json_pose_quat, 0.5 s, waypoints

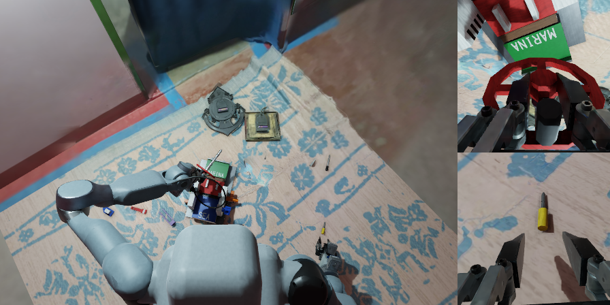R 149 -484 53, 68 -19 -71, -27 -96 1, 39. L 441 100 204, 32 -25 -91, 60 80 -1, 24. Camera 48 -24 1555, 35 0 -94, 0 -100 0
{"right": {"position": [0.149, -0.484, 0.053], "rotation": [0.056, 0.916, -0.123, 0.377], "gripper": 0.039}, "left": {"position": [0.441, 0.100, 0.204], "rotation": [0.195, 0.308, 0.929, -0.068], "gripper": 0.024}}

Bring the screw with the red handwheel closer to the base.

{"right": {"position": [0.150, -0.484, 0.054], "rotation": [0.055, 0.916, -0.123, 0.377]}, "left": {"position": [0.329, -0.075, 0.207], "rotation": [0.091, 0.144, 0.980, -0.102], "gripper": 0.000}}
